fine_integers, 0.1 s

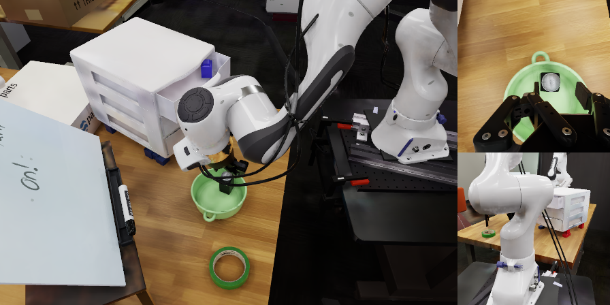R 527 159 104, -15 -32 -94, -91 41 1, 55. Camera 516 707 789, 1 -67 -74, -100 -1 0
52727,15922,10389,15352,-23664,2691,5534

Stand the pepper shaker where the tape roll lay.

53111,15523,6110,15214,-23893,2634,5570
